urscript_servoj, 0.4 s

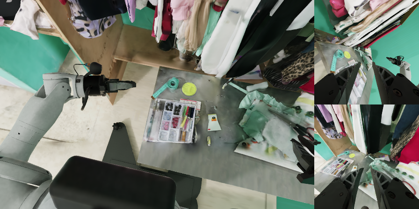R joints -132 -62 167 -129 20 47 80, 260 -393 273, 75 35 -56, 42 -91 0, 25. L joints 102 -49 -91 -104 -72 50 -45, 364 110 175, 31 -94 -11, -48 -25 84, 35. Camera 105 -40 767, 32 7 -94, 23 -97 0
servoj([-2.3064, -1.0811, 2.9191, -2.2504, 0.3461, 0.8245, 1.4036]) # right
rq_move(179) # right
servoj([1.7887, -0.8533, -1.5806, -1.8183, -1.2553, 0.8715, -0.7821]) # left
rq_move(146) # left

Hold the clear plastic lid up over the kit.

rq_move(181) # right
servoj([1.6229, -0.7993, -1.2112, -1.6861, -1.4832, 0.9049, -0.6344]) # left
rq_move(147) # left
